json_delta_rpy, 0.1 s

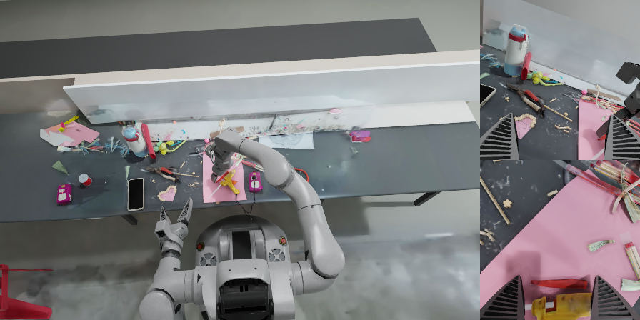R 556 76 37, 13 10 -99, 67 -74 1, 95. L 357 261 181, 93 1 -36, 13 -94 30, 119. Camera -81 0 1358, 47 -2 -88, -7 -100 -2

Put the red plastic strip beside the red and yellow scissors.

{"right": {"position": {"x": 0.2, "y": 0.3, "z": -5.0}}}
